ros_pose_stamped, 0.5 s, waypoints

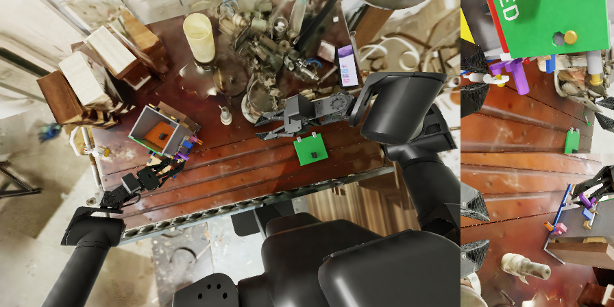R 351 24 156, 9 68 -72, 98 -20 -6, 27. L 314 337 88, 30 -78 -55, -93 -37 1, 12. Camera 288 136 700, 1 1 -100, -25 -97 -1
right_pose: {position: {x: 0.3509, y: 0.0240, z: 0.1556}, orientation: {x: -0.726, y: -0.578, z: -0.269, w: 0.257}}
right_gripper: {position: 0.0270}
left_pose: {position: {x: 0.3141, y: 0.3374, z: 0.0878}, orientation: {x: 0.729, y: -0.492, z: 0.391, w: 0.272}}
left_gripper: {position: 0.0117}

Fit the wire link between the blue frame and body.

right_pose: {position: {x: 0.3508, y: 0.0239, z: 0.1556}, orientation: {x: -0.726, y: -0.578, z: -0.269, w: 0.257}}
right_gripper: {position: 0.0273}
left_pose: {position: {x: 0.3110, y: 0.3374, z: 0.0878}, orientation: {x: 0.729, y: -0.492, z: 0.390, w: 0.272}}
left_gripper: {position: 0.0267}
